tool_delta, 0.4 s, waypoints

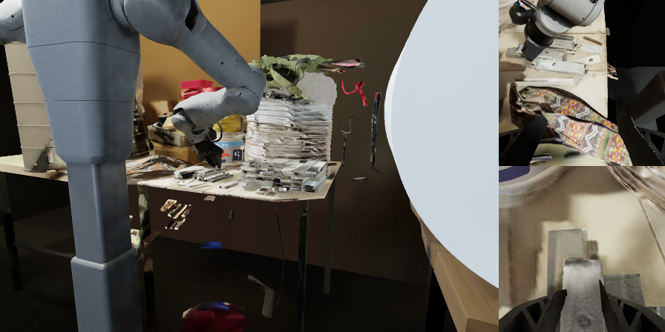R -133 216 1171, 33 80 50, 83 0 -56, 29. L -453 -80 1121, 54 81 -21, -37 1 -93, 59. Camera 248, 0 18 98, 100 0 0

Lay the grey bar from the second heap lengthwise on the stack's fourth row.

R515519461500500499471 L500499500500500500501
